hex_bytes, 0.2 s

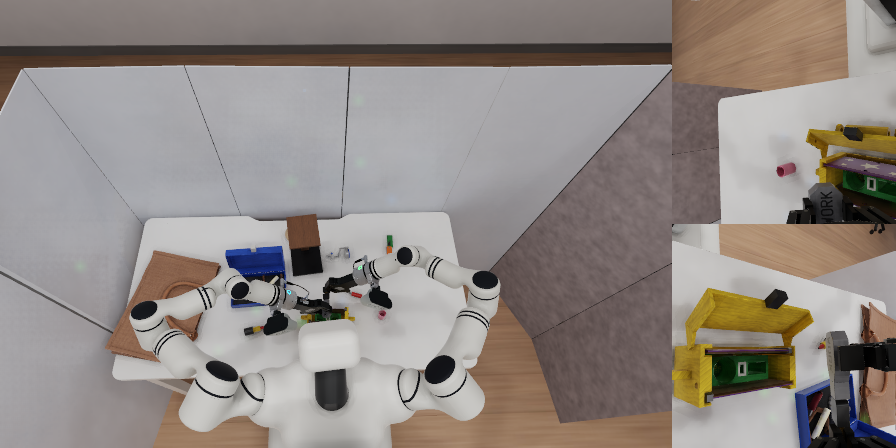R -8 1215 438, -72 69 -3, -69 -72 1, 4. L -13 1208 370, 70 71 3, -71 70 -2, 30. Camera 1395, 2 87 49, 100 -2 0

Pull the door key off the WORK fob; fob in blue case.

7C27FC7FD8017EF800FFF8017FA7FD7FF8077FFFFF
